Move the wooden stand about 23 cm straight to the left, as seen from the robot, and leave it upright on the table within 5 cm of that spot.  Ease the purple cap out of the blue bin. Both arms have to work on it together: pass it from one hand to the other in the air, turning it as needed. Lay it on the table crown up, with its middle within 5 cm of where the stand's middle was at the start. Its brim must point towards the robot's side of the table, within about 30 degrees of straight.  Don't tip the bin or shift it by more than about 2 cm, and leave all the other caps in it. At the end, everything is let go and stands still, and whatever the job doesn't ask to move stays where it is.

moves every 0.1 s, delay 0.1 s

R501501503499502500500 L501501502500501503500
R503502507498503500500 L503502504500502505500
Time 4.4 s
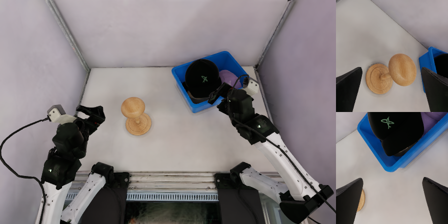C559 R551667364500542591586546479089 L420659343481520596576441528088

R507505516496507501500 L506504508501504512500
R511505525494511501500 L509504513502505519500
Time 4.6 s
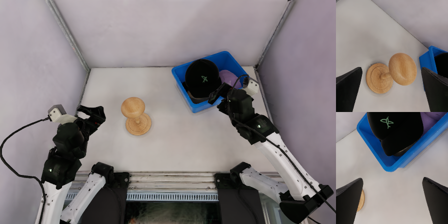C559 R552668365502544590586545476089 L421661343483521596578444526088

R512504531493514502500 L510503515503506524500
R512501534494516503500 L509499516505504526500
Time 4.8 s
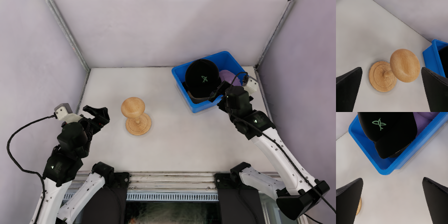C559 R553671368507548588585543470089 L424663344487521597584450522088

R514501534495517504500 L508496514507503527500
R517499533496518504500 L509495512507502528500
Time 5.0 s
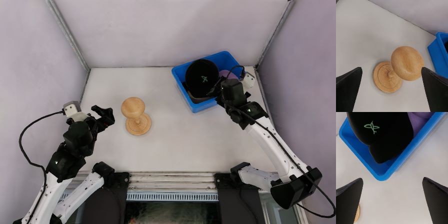C559 R554675375513555583582540460089 L427665347490519598592464517088

R520498534496519503500 L510495510507502528500
R521501535495520502500 L509496508507501528500
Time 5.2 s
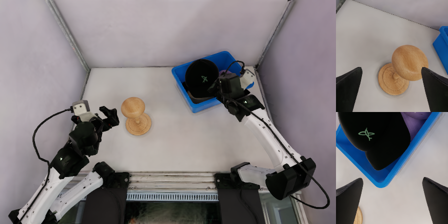C559 R556676381519558579578540452089 L431666348493516599597476510088

R522504535495520502500 L510497507507500528500
R523506534495520501500 L511498504507500528500
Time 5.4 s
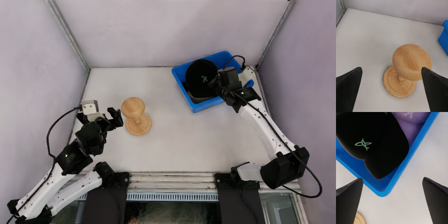C559 R558678387524562575574539444089 L434667349495513599599490506088

R525507534495521501500 L513498503507500527500
R525507534495521500500 L513499502507500527500
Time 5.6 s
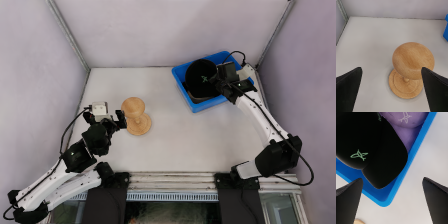C559 R560680391528565571570537439089 L437668349497511599600501503088

R527508534495521500500 L513499500507499527500
R527510533494521500500 L514500499506500526500
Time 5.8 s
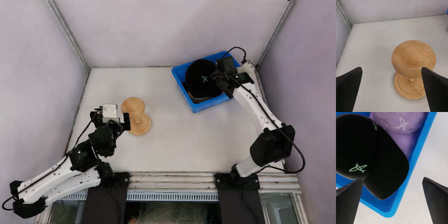C559 R562682397533567566564535431089 L441670350498509600599515500088

R529512532494521499500 L515500498506500526500
R529513531494521499500 L515501498505500526500
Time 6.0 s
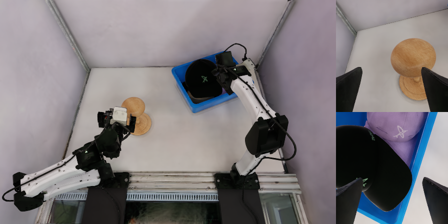C559 R566686405539571559555533423089 L445672349501506600595532497088

R523508518496516498500 L507498498505498518500
R524509516496516498500 L508499497504499518500
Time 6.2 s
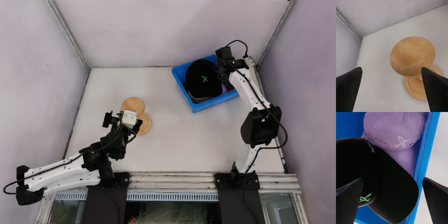C559 R568689409542573554550531419089 L448673349502505600591542496088

R525510517496516498500 L509500497505499518500
R526508521497517498500 L514504496504500522500
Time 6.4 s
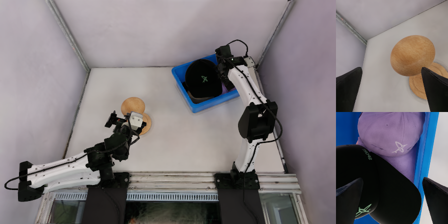C559 R570691412545575549544529415089 L450673349502503600586551496088

R527512519496516497500 L518509496504501525500
R522511508496513496500 L517508496504501526500
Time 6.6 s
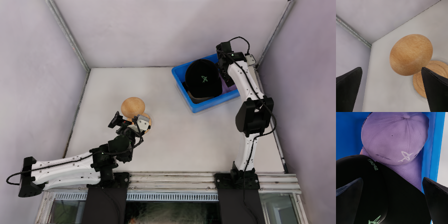C559 R573694418548576544538528412089 L454676348504503600577564495088

R517503502497509496500 L516506496504501524500
R513495498499507496500 L515506496504501524500
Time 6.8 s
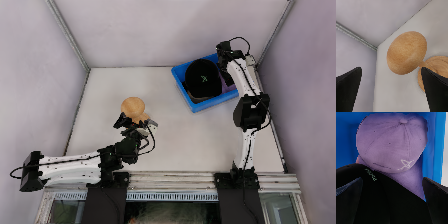C559 R574697419549577541535526410089 L457679348506503600568573494088

R511491497501505496500 L514506497505502523500
R511492497501504496500 L512508498505502523500
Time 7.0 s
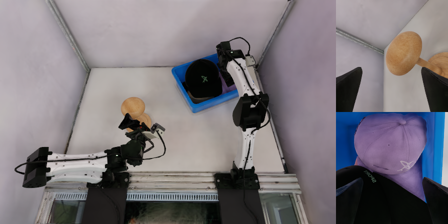C559 R575697419549577540533526409089 L461682347508503600555583494088

R510494496500504495500 L512509499504502524500
R510494496500504495500 L511509500504502523500
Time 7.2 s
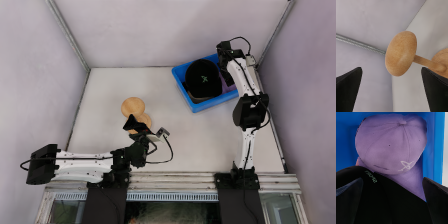C559 R575697419549577540533526409089 L464685347509502600542591494088

R510494496500504495500 L511509501504502522500
R509494498500503496500 L506506500504502515500
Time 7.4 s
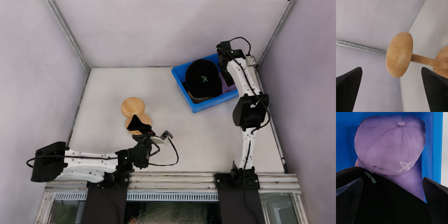C559 R576696418551577539532525409089 L465688348509503600530595495088

R506494499501502497500 L506504501504502513500
R504496501 L505501502504502510500
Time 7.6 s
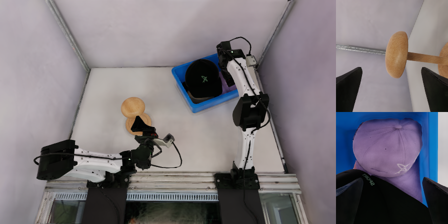C559 R577695418553576538531525408089 L466690348509502600520598496088

L506503502503502511500
L504502502503503509500
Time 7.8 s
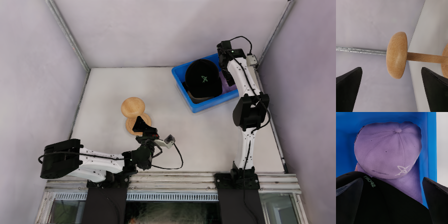C559 R577695418554575538531525408089 L467691348510502599513599497088

L503501502502503507500
L503501502502503506500
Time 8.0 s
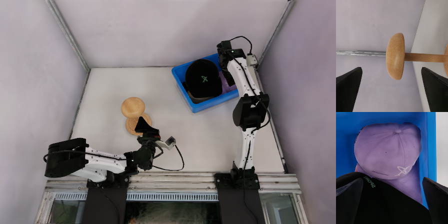C559 R577695418554575538531525408089 L468692348511502599508600497088

L504502503502502507500
L503502503502502506500
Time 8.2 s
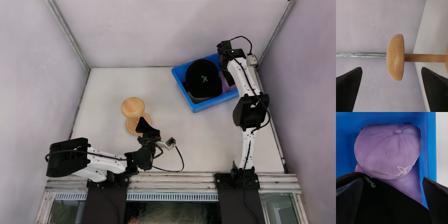C559 R577695418554575538531525408089 L468693348512502599504600497088

L502501503502502505500
L500499503502501503500
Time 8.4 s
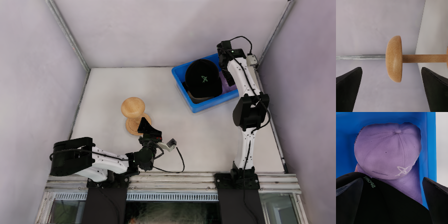C559 R577695418554575538531525408089 L469694348513502599500600498088

L499498503
L499498503
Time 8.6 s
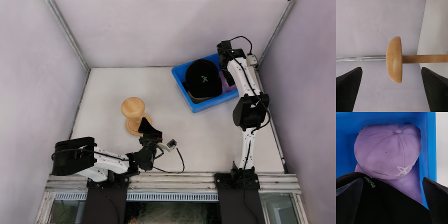C559 R577695418554575538531525408089 L469695348513502599497600498088

L498497502
L498496502
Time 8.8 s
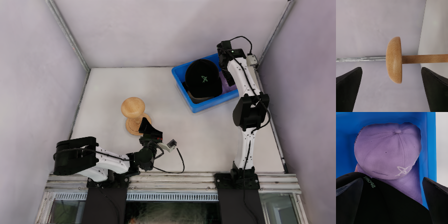C559 R578695418554575538531525408089 L469695349513502599497600498088

L498497502
L498497502
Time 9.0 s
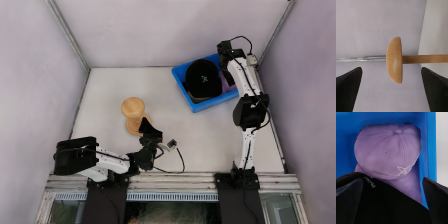C559 R578695418554575538531525408089 L469695349513502599497600499088

L498497502
L499497501
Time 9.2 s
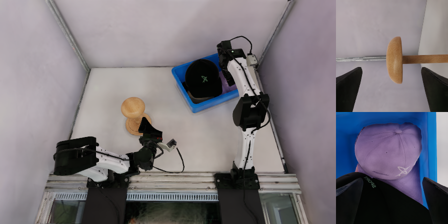C559 R577695418554575539531525408089 L469695349513502599497600499088

L500498500
L500498500
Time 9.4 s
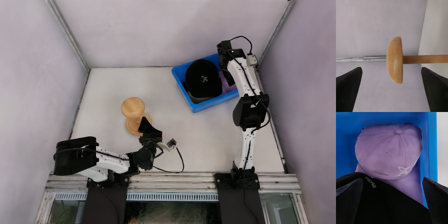C559 R577695418554575539531525408089 L469694349513501599497600499088

hold
hold
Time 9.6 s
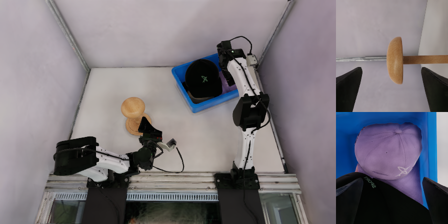C559 R577695418554575539531525408089 L469694349513501599498600499088

hold
hold
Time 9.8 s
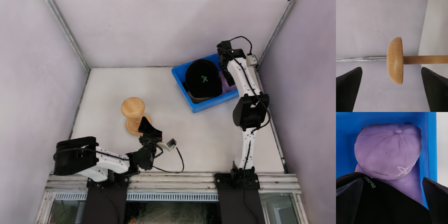C559 R577695418554575538531525408089 L469694349513501599498600499088

hold
hold
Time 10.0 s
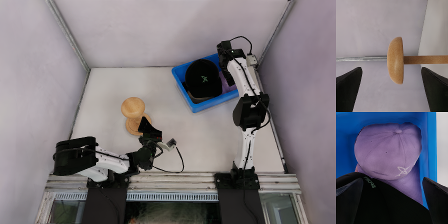C559 R577695418554575538531525408089 L469694349513501599498600499088

hold
R502503500499499501484 L496501504500498500486
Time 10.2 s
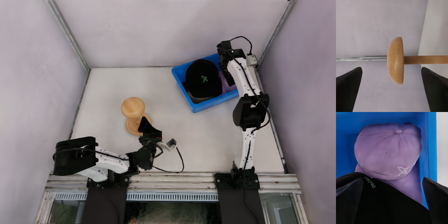C559 R577695418554575538531525408089 L469694349513501599498600499088

R505506501499499501484 L492501508500495500486
R512514504499498501488 L482502518500488500490
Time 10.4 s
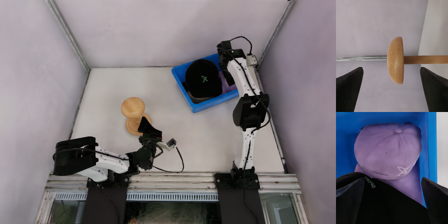C559 R578696418554575538531524408074 L468694350512501599499600499075

R517518507 L475503525500482500500
R513512508 L481504520500485501500
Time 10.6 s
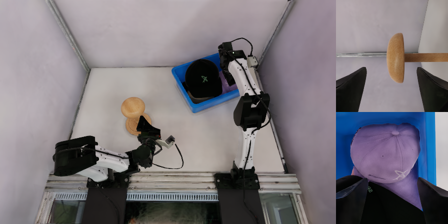C559 R580699418554576536530523407073 L465694352507501600499600499075

R510505510503497501500 L483502520500485500500
R506501512504497500500 L487499518501487498500
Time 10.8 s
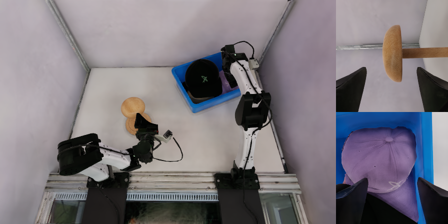C559 R584703419554577536530522407073 L461696356498502600497600498075

R505504510503497500500 L484498520501485498500
R503502508502497500500 L487499516500487499500
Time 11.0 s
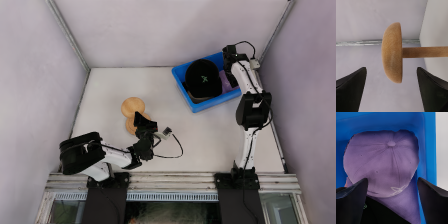C559 R584704420553576537530523408073 L459696359492501600498600499075

R504501508 L490500512500490499500
R504502507 L492499510500491499500
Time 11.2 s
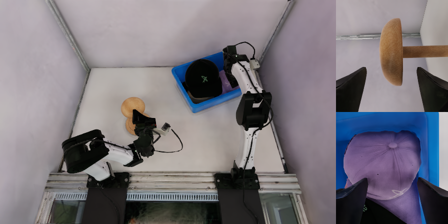C559 R585704421553576538531524408073 L456695362486501599498600499075

R503503506 L493501510500491500500
R502505505 L494502509500492500500
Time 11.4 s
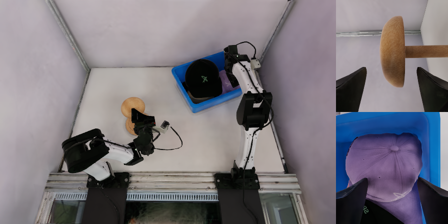C559 R586704422553576539531525408073 L454695363482501598498600499075

R502506504 L495501509500492500500
R501506504 L496500506500494499500
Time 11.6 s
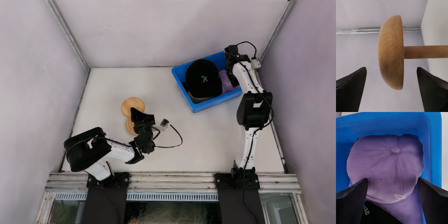C559 R586704422553576539531525408073 L453696364480501598498600498075

R502507504 L496499507501494499500
R502507504 L496500507500494499500
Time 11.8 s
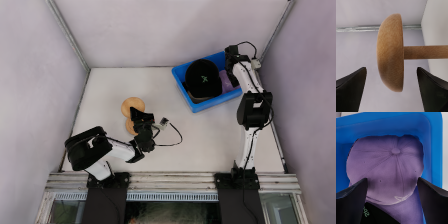C559 R586705422553576539531525408073 L453696365478501598498600498075

R501505503 L497500506500494500500
R500504502 L499499504500495499500
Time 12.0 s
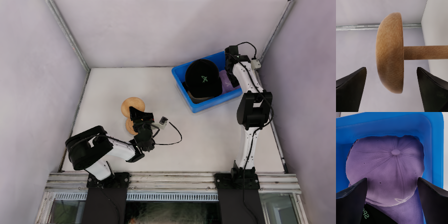C559 R587706423553576539531525408073 L451696366476501597499600499075

R499503502 L501501502500496500500
R499503502 L501502502500497500500
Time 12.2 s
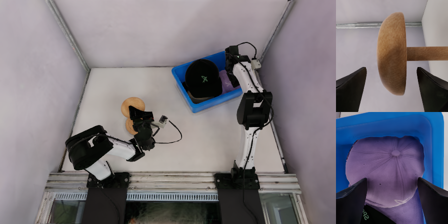C559 R587706423553576539531525408073 L451695366475501597499600499075

R499503502 L502502502
R499502501 L501500501
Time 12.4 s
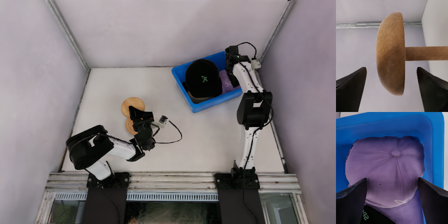C559 R587706423552576539532525408073 L451696366474501597499600499075

hold
hold
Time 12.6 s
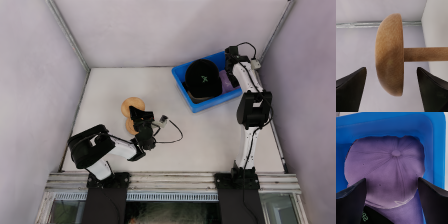C559 R587707423552576539532525409073 L452696367473501596499600499075

hold
hold
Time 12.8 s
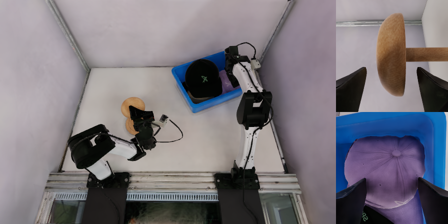C559 R587707423552576539533524409073 L451696367473501596500600499075

hold
hold
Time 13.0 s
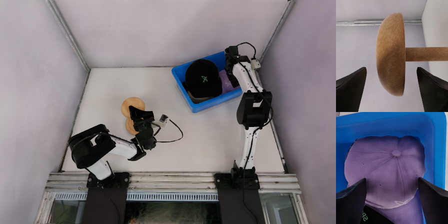C559 R587707423552576539533524409073 L451696367472501596499600499075

hold
R500499500500500500460 L501500501500500500460
R500499500500500500460 L501500501500500501460
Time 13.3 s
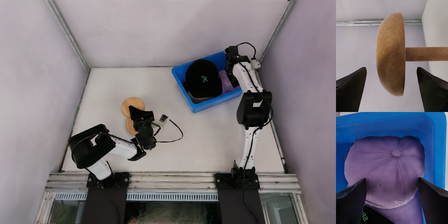C559 R587707423552576539533524409062 L451696367472501596499600499064

R500500500500500500460 L501500500500500500460
R500500500500500500462 L500501500499501501463
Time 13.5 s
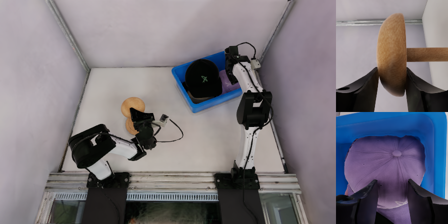C559 R587707423552576539533525409038 L452695367472500596499600499036

R500499500500500500464 L500502500499501501466
R500499500500500500465 L500502500499501501466
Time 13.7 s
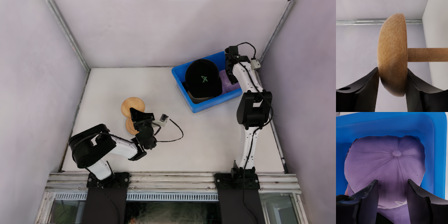C559 R587707423552576539533525409036 L452695367472500596500600500035

R499499500500500500465 L498498499499500501466
R499497501 L497493499
R496494502500500499490 L489482500499497501490
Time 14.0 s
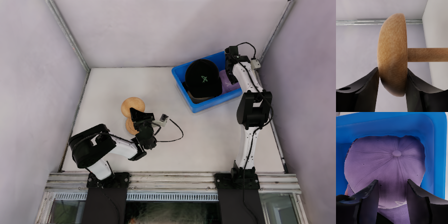C559 R587707423552576539533525409036 L451695367472501596500600499035

R494491503500500498490 L482472500499495501490
R493488503500501496490 L468472501500490500490
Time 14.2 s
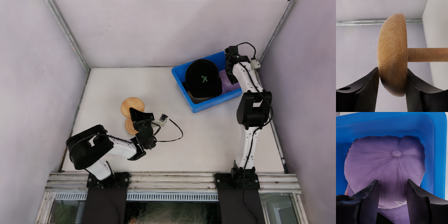C559 R587707423552576538533524409036 L449694367470502595497600497035

R491485504501501495490 L459476501502487498490
R489483504502501494490 L458483502503486497490
